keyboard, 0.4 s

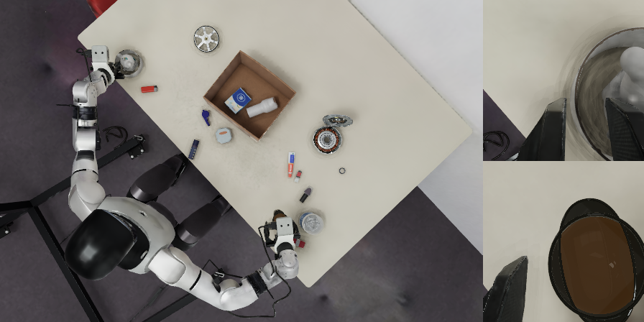R 121 1143 -148, -8 77 63, 99 3 10, 76. L -421 1145 376, 7 78 62, 100 -6 -3, 22. Camera 1186, 0 100 5, 100 0 0

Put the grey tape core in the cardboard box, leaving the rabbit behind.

R> f8 w3 L> f11 w4 q1 x1
